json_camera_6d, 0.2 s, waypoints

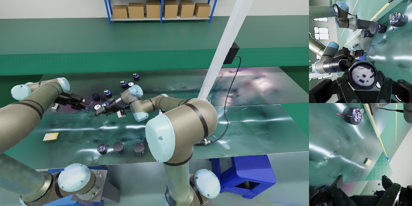R -344 78 870, -81 47 36, -41 -1 -91, 87. L -409 19 838, 90 32 29, -42 50 76, 67. Camera 926, 1 -63 -77
{"right": {"position": [-0.344, 0.078, 0.870], "rotation": [0.423, 0.883, -0.203, -0.412, -0.012, -0.911], "gripper": 0.087}, "left": {"position": [-0.409, 0.019, 0.838], "rotation": [-0.099, 0.807, -0.582, -0.419, 0.496, 0.760], "gripper": 0.067}}

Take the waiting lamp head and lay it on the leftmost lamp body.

{"right": {"position": [-0.356, 0.050, 0.861], "rotation": [0.433, 0.880, 0.194, -0.227, 0.315, -0.922], "gripper": 0.088}, "left": {"position": [-0.409, 0.019, 0.838], "rotation": [-0.099, 0.807, -0.582, -0.419, 0.496, 0.760], "gripper": 0.048}}
